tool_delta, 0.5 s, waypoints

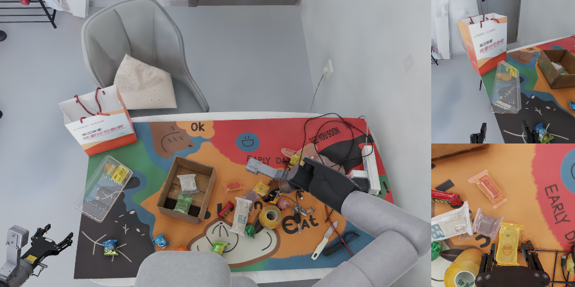R 202 1201 361, -23 97 12, 49 1 87, 50. L -471 1070 188, 26 60 75, 94 2 -35, 70. Camera 1237, 1 91 42, 100 -1 0

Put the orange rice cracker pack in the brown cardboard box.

R499500515499500500490
